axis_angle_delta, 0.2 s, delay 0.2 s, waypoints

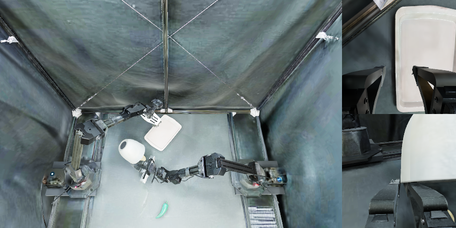R 74 189 59, 36 93 -1, 93 -36 0, 4. L 329 79 42, 5 -25 -97, -62 -77 16, 44. Camera -227 -5 1251, 46 -2 -89, -1 -100 2

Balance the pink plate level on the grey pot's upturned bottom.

right position: -0.1 -0.1 -0.6; rotation: 0.57 0.71 0.41 0.5; gripper: 0.0
left position: 0.0 0.0 -0.9; rotation: -0.14 -0.98 -0.11 0.4; gripper: 4.4
